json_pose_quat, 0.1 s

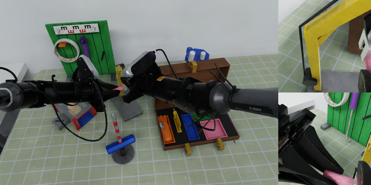R 443 89 170, 61 71 -35, 76 -65 1, 13. L 425 128 138, 40 -78 -47, -89 -45 0, 13. Camera 18 34 588, 66 3 -75, -1 -100 -5
{"right": {"position": [0.443, 0.089, 0.170], "rotation": [0.236, -0.743, -0.347, -0.521], "gripper": 0.013}, "left": {"position": [0.425, 0.128, 0.138], "rotation": [0.267, 0.732, -0.449, 0.438], "gripper": 0.013}}

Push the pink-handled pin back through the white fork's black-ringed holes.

{"right": {"gripper": 0.000}, "left": {"position": [0.425, 0.128, 0.137], "rotation": [0.268, 0.732, -0.448, 0.438], "gripper": 0.032}}
